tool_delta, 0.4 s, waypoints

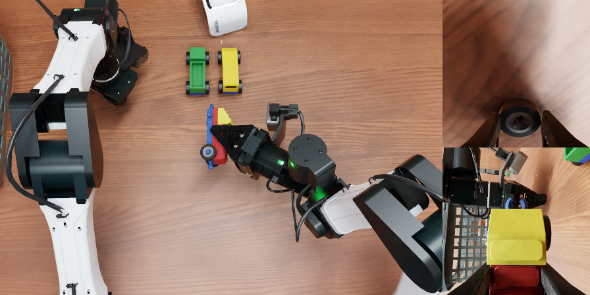R 9 802 304, -84 18 51, 22 98 0, 31. L -198 899 423, -1 100 -2, 87 0 -50, 28. Camera 916, 2 94 33, 100 -2 0

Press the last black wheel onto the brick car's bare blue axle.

R500501500501499500469 L500500500500500500494
